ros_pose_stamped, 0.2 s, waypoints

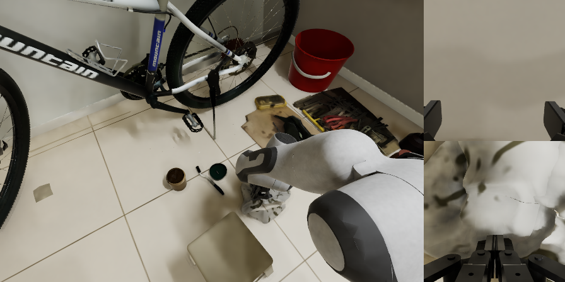R 421 -393 34, -8 23 -97, -100 -1 8, 1. L 330 306 303, -1 0 -100, -100 0 1, 85. Camera 207 -72 903, 50 -28 -82, -48 -87 0
right_pose: {position: {x: 0.4209, y: -0.3925, z: 0.0343}, orientation: {x: -0.701, y: 0.703, z: 0.109, w: 0.053}}
right_gripper: {position: 0.0013}
left_pose: {position: {x: 0.3300, y: 0.3060, z: 0.3027}, orientation: {x: 0.706, y: -0.708, z: -0.003, w: 0.003}}
left_gripper: {position: 0.0849}

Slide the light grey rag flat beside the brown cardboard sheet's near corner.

right_pose: {position: {x: 0.4209, y: -0.3925, z: 0.0343}, orientation: {x: -0.701, y: 0.702, z: 0.110, w: 0.053}}
right_gripper: {position: 0.0000}
